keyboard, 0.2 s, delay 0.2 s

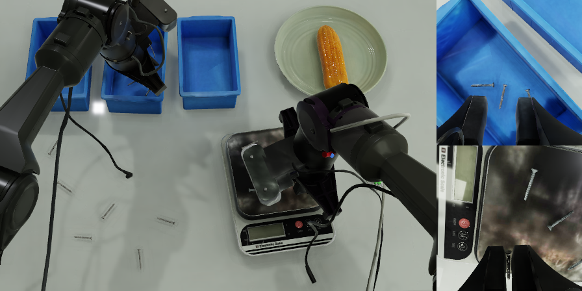R 150 777 303, 0 100 0, -34 0 94, 3. L -97 787 501, 12 95 30, 68 14 -72, 20. Camera 856, 4 91 42, 100 -4 0

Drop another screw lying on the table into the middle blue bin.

R> x3 L> a9 r7 s43 k4 q3
